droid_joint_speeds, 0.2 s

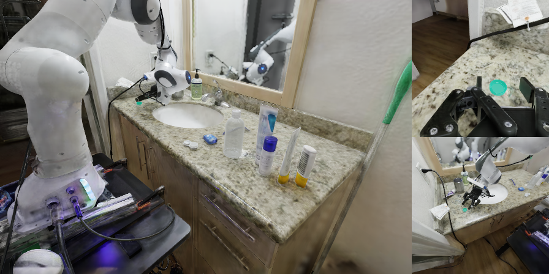R joints 12 44 16 -99 69 121 42, 504 468 36, -31 85 -42, 94 34 0, 62. Camera -94 -581 380, 66 60 -45, 68 -73 2

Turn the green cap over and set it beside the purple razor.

[0.04, 0.08, -0.01, 0.04, 0.03, 0.03, -0.03, 0.30]
